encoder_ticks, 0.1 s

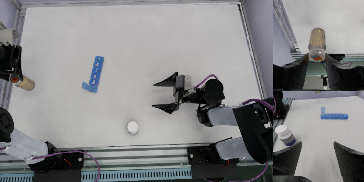R joints 15 94 14 78 -67 -1, 227 -82 103, 13 99 -1, 99 -13 -1, 80. L joints 20 106 103 -86 2 21, 290 419 174, 3 -2 -100, -1 -100 2, 40. Camera 30 1 795, 30 -1 -95, -3 -100 0
2220,3112,2207,2937,1281,2041,80,2275,3254,3223,1064,2072,2286,40

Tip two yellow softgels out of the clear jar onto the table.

2220,3112,2207,2937,1281,2041,80,2175,3147,3144,1062,2188,2369,28
